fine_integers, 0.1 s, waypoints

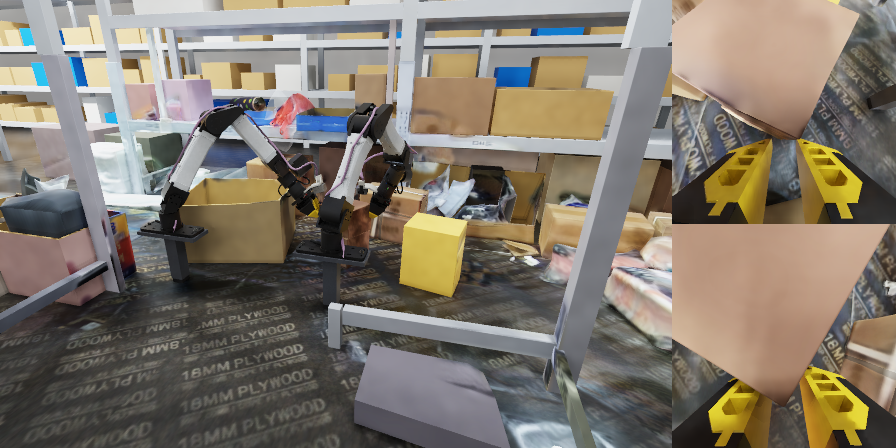R 350 -321 178, -5 42 -91, 99 10 0, 25. L 295 -125 180, -1 -69 -72, -100 -7 7, 24. Camera -907 -541 665, 89 25 -38, 28 -96 0
34979,-32146,17848,-18669,-20659,-4134,2453,29471,-12503,17994,18427,-16744,6675,2414

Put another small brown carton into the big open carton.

34198,-32035,18609,-18710,-20393,-4100,2436,29871,-12779,18576,18273,-16921,6964,2433
